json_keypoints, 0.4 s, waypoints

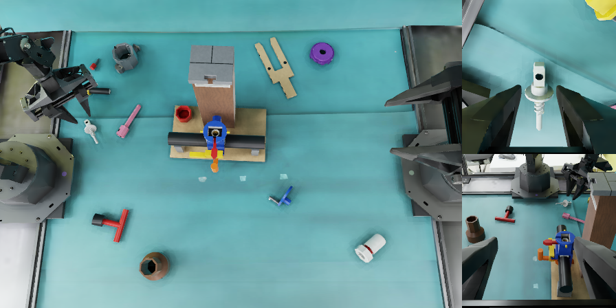R -2 -213 347, 2 98 -18, 100 -2 0, 60. L 143 361 39, -26 -17 -95, 55 -83 0, 27. Camera -158 -3 784, 26 2 -96, 0 -100 -2
{"right": {"points": [-4.0, -331.3, 368.3, -42.0, -212.6, 347.3, 37.6, -213.9, 347.1]}, "left": {"points": [173.9, 380.8, 152.8, 156.1, 341.1, 38.5, 130.0, 380.5, 38.7]}}

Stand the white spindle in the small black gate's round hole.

{"right": {"points": [-4.0, -331.4, 368.2, -42.2, -212.6, 347.1, 38.1, -213.9, 347.0]}, "left": {"points": [167.9, 376.0, 125.4, 150.6, 335.3, 11.3, 124.7, 376.1, 10.9]}}
